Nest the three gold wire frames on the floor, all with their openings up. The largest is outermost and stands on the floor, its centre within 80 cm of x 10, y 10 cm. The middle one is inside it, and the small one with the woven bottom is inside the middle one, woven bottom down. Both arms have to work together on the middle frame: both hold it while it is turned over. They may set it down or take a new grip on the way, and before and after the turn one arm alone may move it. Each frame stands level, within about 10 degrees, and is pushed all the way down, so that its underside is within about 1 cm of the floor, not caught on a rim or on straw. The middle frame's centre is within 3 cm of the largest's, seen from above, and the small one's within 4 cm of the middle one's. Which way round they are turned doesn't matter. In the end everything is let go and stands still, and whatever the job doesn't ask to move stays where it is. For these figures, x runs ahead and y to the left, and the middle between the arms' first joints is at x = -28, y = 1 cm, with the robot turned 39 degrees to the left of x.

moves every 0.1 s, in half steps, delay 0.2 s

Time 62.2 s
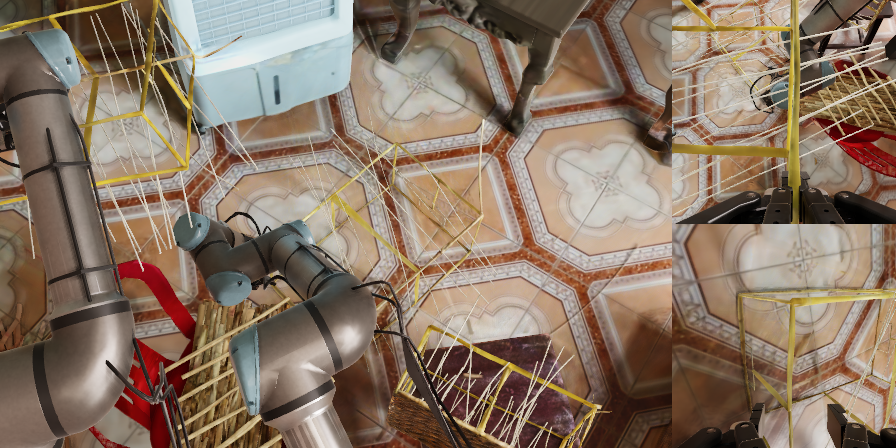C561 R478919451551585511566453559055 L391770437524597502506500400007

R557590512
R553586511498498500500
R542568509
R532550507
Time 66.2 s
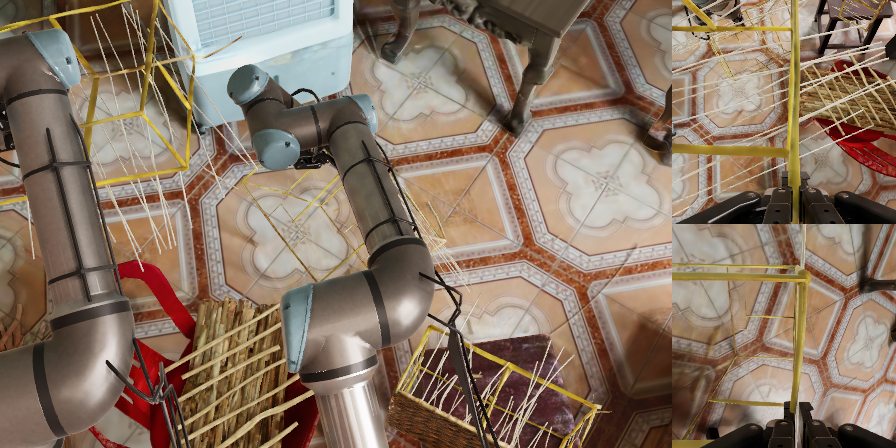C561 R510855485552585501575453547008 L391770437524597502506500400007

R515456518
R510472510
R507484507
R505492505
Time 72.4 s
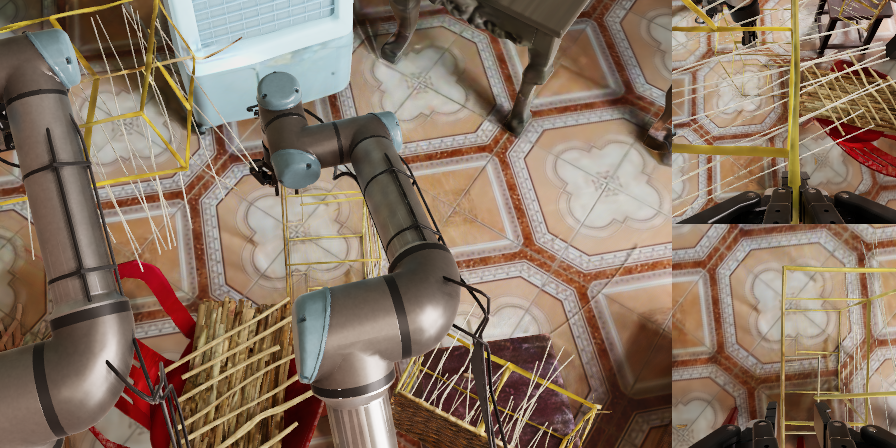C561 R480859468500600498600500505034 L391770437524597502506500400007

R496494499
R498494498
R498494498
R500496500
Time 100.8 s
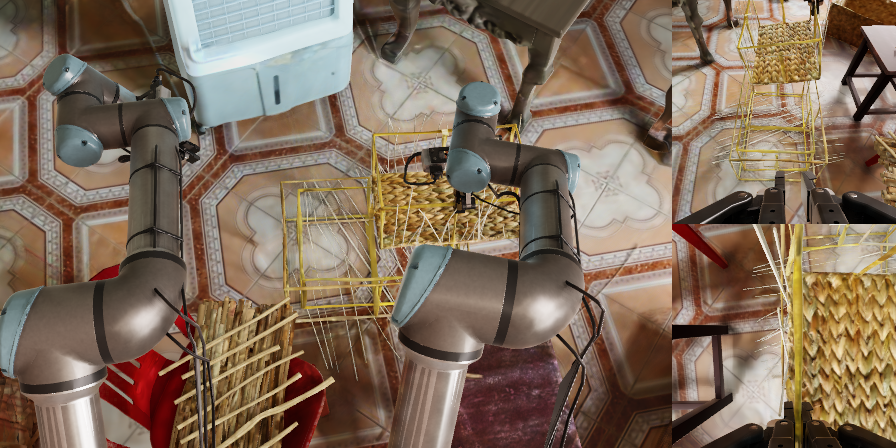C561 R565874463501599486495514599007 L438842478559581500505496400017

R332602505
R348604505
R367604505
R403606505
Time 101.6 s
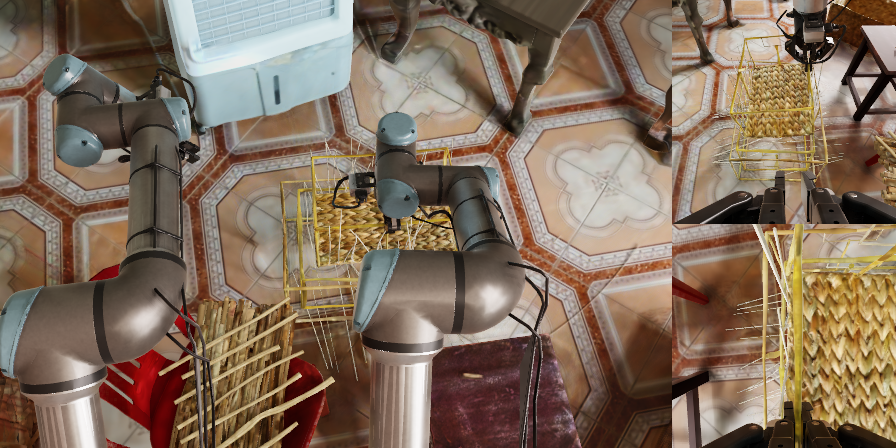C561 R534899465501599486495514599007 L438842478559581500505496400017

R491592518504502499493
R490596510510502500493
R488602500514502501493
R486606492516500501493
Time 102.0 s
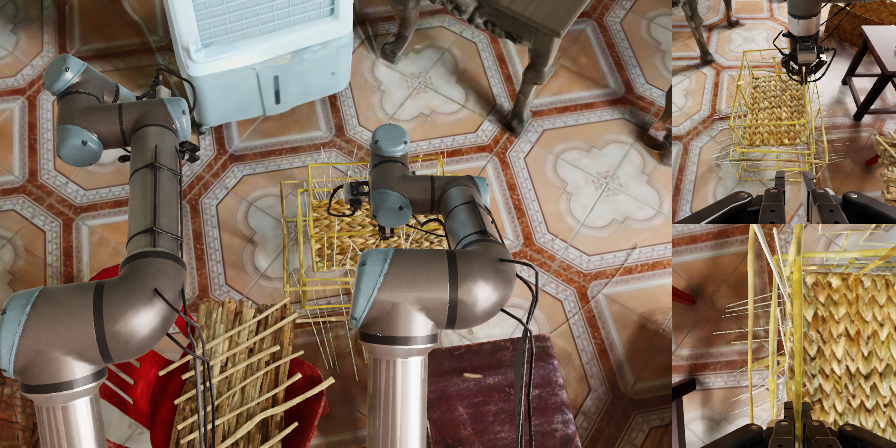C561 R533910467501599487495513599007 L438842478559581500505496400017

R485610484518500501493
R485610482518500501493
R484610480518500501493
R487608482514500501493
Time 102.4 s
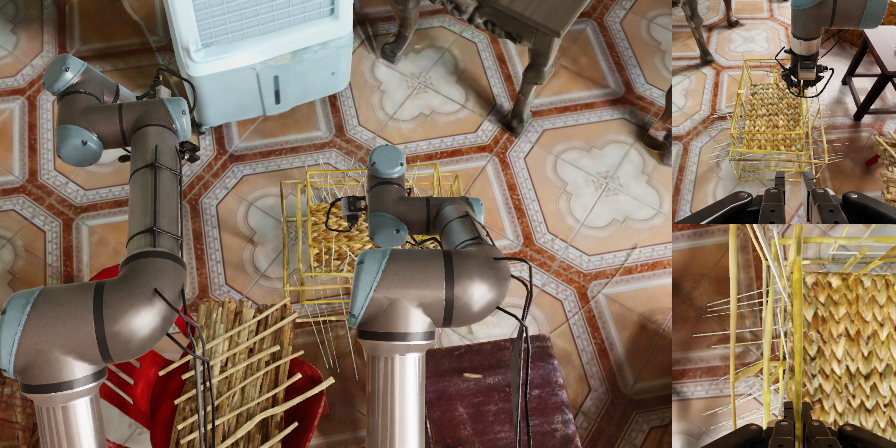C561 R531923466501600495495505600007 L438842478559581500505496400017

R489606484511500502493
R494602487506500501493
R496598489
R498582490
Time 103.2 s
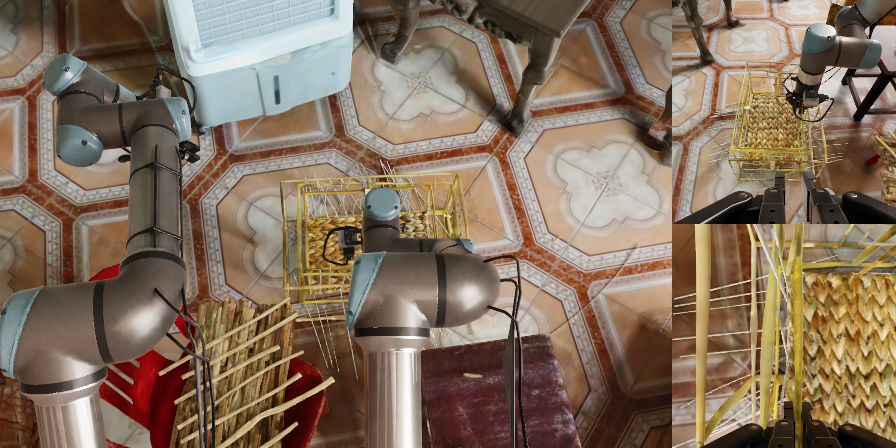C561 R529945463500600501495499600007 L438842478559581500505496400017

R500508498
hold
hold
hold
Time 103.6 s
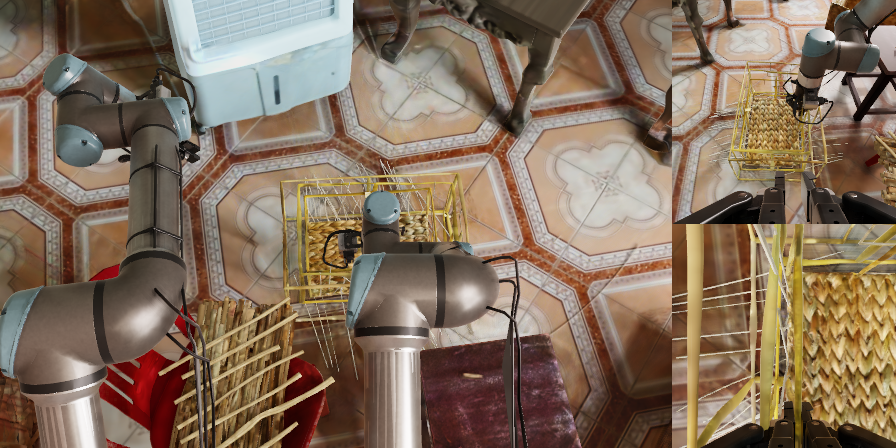C561 R529947463500600502495498600007 L438842478559581500505496400017

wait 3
R498498502500500500514
R499496504500500500510
R499496504500500500510
R499496504500500500510
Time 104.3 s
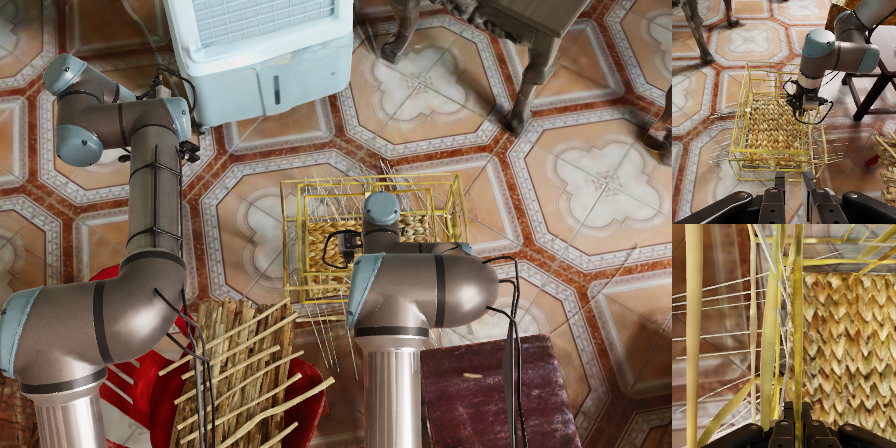C561 R529947463500600502495498600007 L438842478559581500505496400017

R499488504500500500508
R500480502
R500458502
R500434502
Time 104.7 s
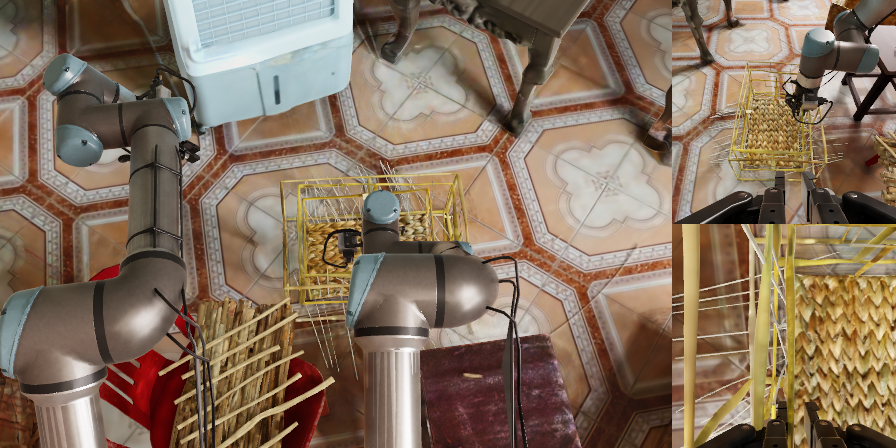C561 R529947464500600501495499600017 L438842478559581500505496400017

R500402500
R500376498
R500350498
R499330496
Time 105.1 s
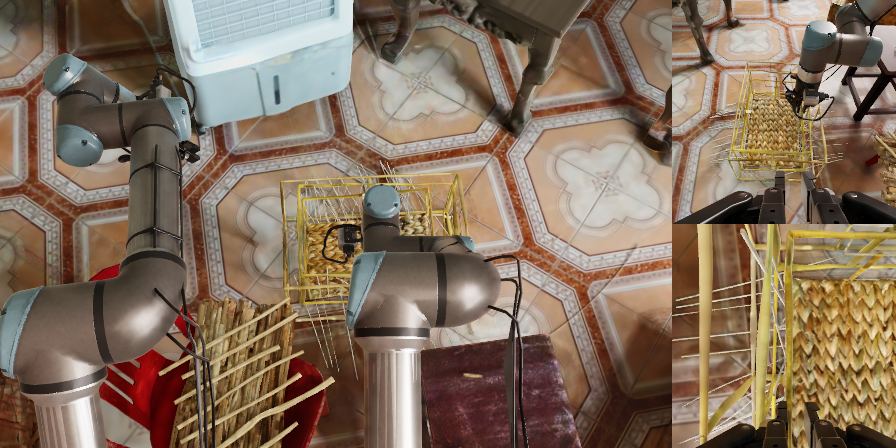C561 R529938464500600502495498600017 L438842478559581500505496400017

R501316496
R501308496
R501312496
R501318496
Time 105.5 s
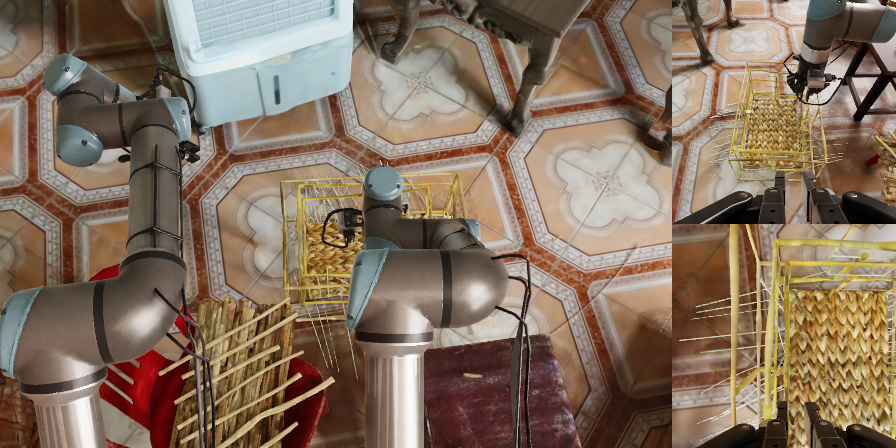C561 R529918464500600502495498600017 L438842478559581500505496400017

R501340496
R501360496
R501394496
R501420496
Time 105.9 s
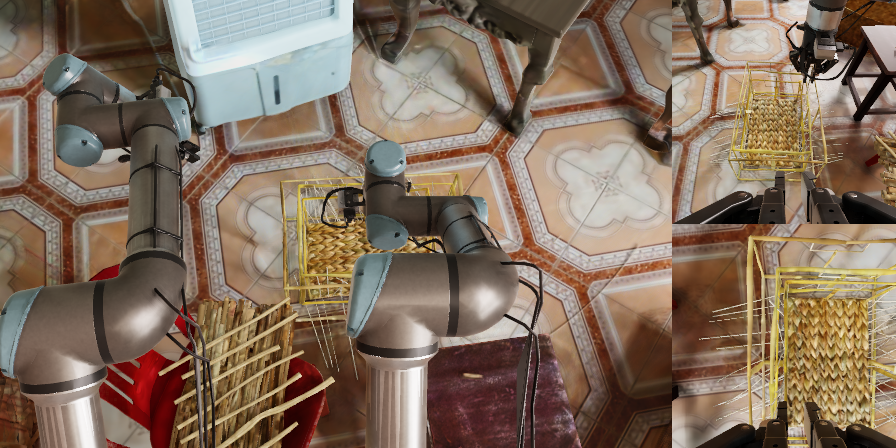C561 R529897464500600502495498600017 L438842478559581500505496400017

R501448496
R500468498
R500482498
R500490498
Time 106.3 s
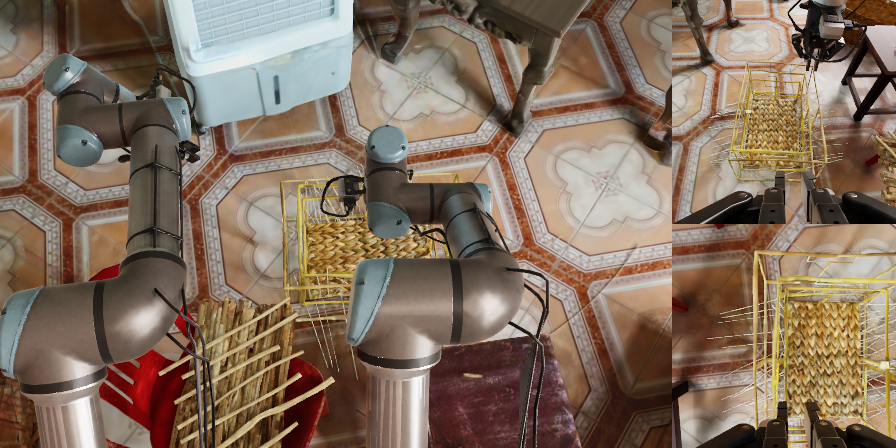C561 R529888463500600502495498600017 L438842478559581500505496400017

R500494500
R500496500
hold
hold
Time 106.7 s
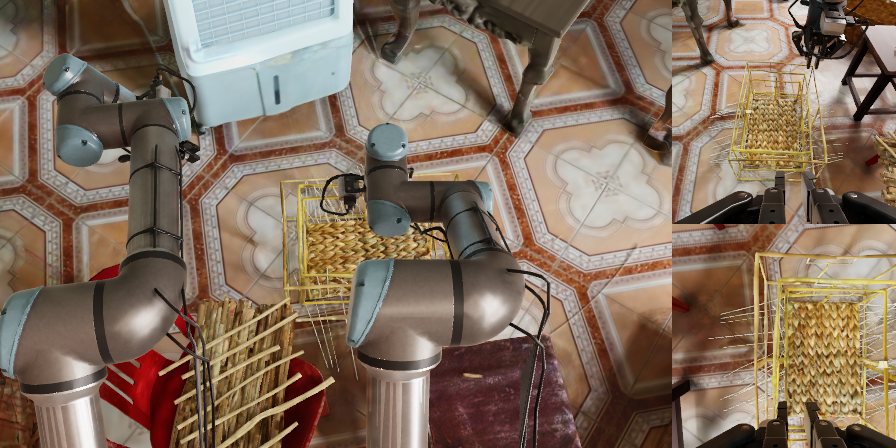C561 R529887463500600502495498600017 L438842478559581500505496400017

hold
hold
hold
hold
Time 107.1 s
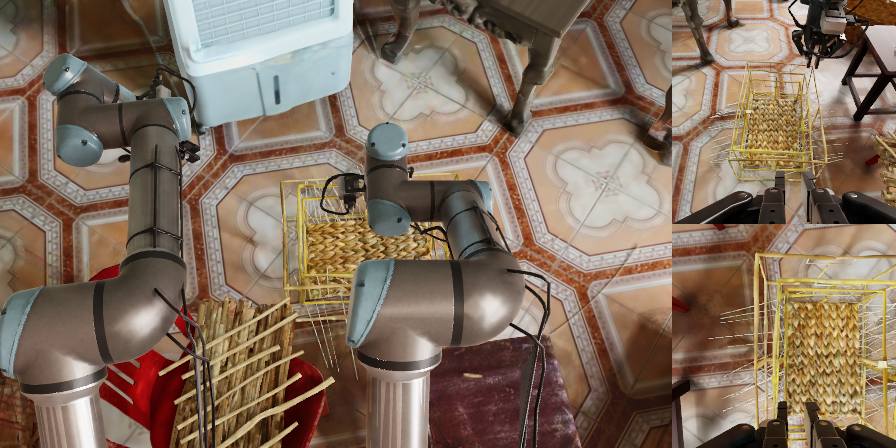C561 R529887463500600502495498600017 L438842478559581500505496400017

hold
hold
hold
hold
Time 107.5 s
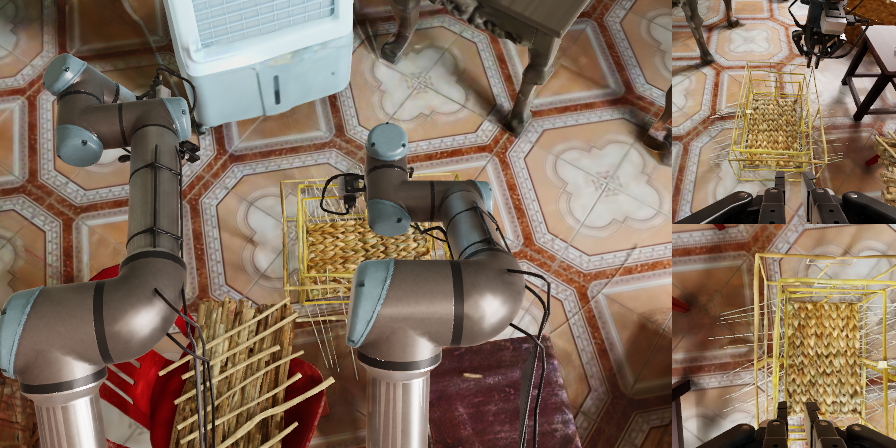C561 R529887463500600502495498600017 L438842478559581500505496400017

hold
hold
hold
hold
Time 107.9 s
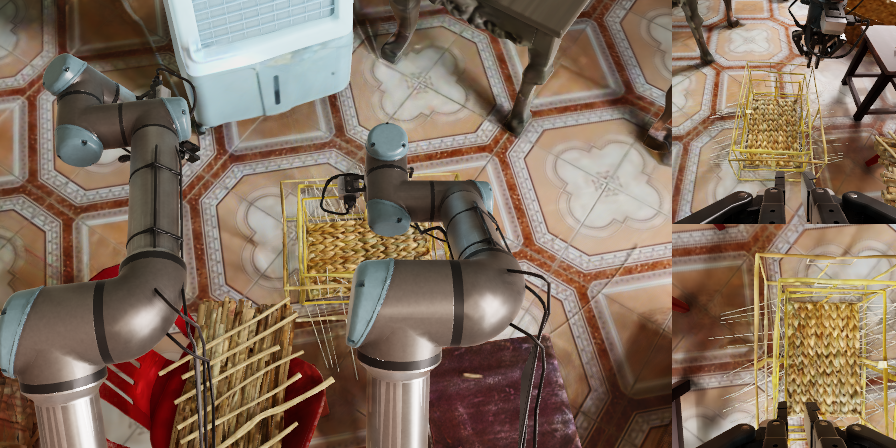C561 R529887463500600502495498600017 L438842478559581500505496400017

done
